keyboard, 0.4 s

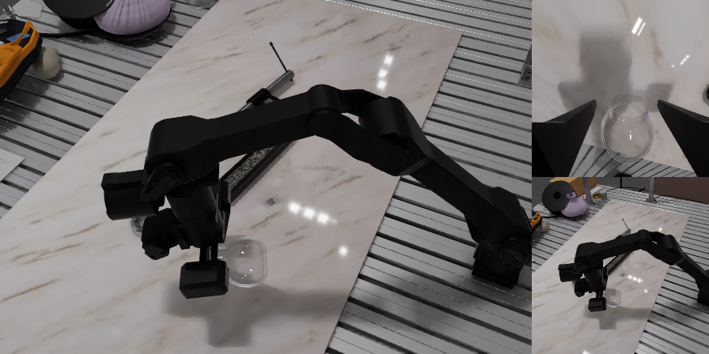R -97 697 453, 13 99 0, -2 1 100, 86. Camera 737, -3 74 67, 100 4 0

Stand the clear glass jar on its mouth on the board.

> d14 w1 j10
